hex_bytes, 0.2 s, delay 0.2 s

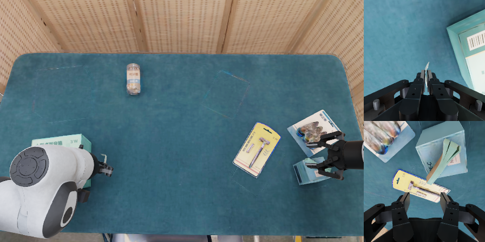R 398 739 184, -49 85 20, -20 12 -97, 50. L -249 751 154, 6 98 20, -96 0 30, 4. Camera 876, 0 93 37, 100 0 0

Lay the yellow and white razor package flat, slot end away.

7927AA893763897674695800800800800800800FFF
